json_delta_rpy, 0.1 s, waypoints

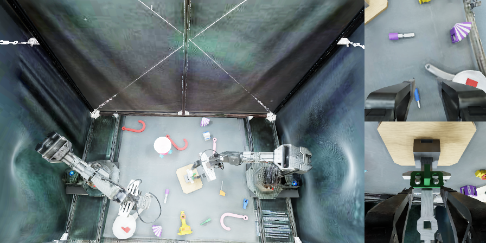R 17 -61 103, -21 57 -79, -93 -36 -2, 36. L -136 208 195, -8 -30 -95, -97 26 0, 27. Camera -219 16 1240, 44 -1 -90, 1 -100 1

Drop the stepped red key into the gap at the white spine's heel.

{"right": {"position": {"x": -2.6, "y": 3.5, "z": 4.0}, "rotation": {"roll": 1.0, "pitch": 0.4, "yaw": 0.1}, "grip": 0.60}, "left": {"position": {"x": -8.3, "y": 5.9, "z": -10.9}, "rotation": {"roll": -0.8, "pitch": -0.1, "yaw": 2.1}, "grip": 0.43}}
